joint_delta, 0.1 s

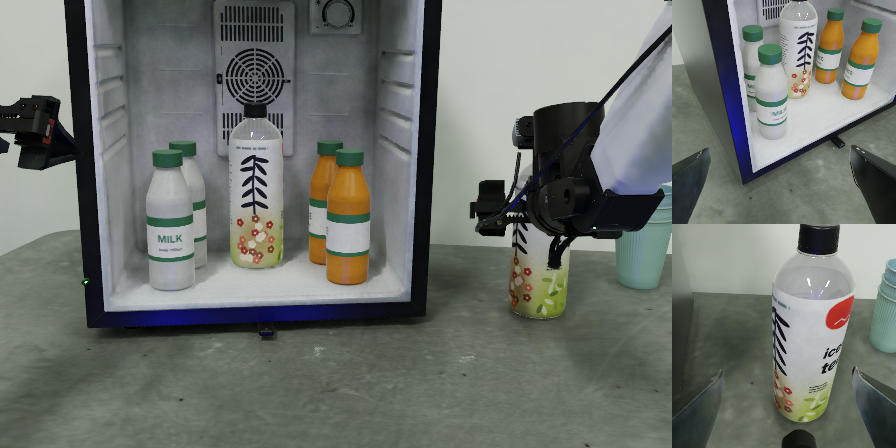R joints 15 97 49 33 10 3, 488 -212 154, 95 5 -30, 6 -100 1, 78. L joints 5 33 39 -27 19 8, 263 271 252, 90 -23 -38, -24 -97 0, 87. Camera -339 -108 346, 96 15 -25, 16 -99 0

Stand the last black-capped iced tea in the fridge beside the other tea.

R482498506495463489499 L500500500500500500501
